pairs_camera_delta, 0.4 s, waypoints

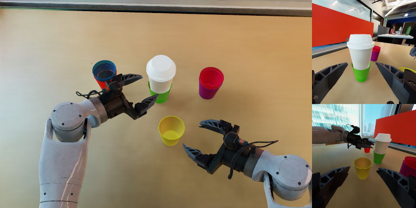R 109 91 756, -78 -33 54, 58 -71 41, 78. L -28 -51 827, 78 -41 48, 60 70 -39, 78. Camera 813, 0 -49 -87

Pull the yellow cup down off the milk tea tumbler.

R: position x=+0 y=+0 z=+0 rotation rx=+0.6 ry=-0.4 rz=-0.1 grip=+1 | L: position x=-17 y=+7 z=-8 rotation rx=-0.4 ry=-0.2 rz=-0.1 grip=+1
